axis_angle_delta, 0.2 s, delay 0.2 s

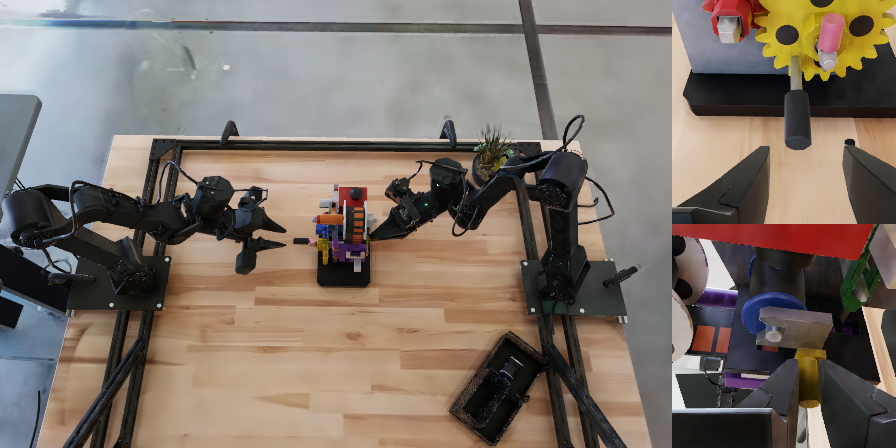R 81 -61 111, -50 87 -8, 17 1 -99, 8. L 94 144 73, -1 -87 -50, -100 1 0, 29. Camera -300 14 1030, 41 1 -91, 1 -100 0

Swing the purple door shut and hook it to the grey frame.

right position: 0.0 0.0 0.0; rotation: -0.78 0.62 -0.06 0.4; gripper: 4.0
left position: 0.0 0.0 0.0; rotation: -0.69 -0.45 0.57 0.1; gripper: 3.0
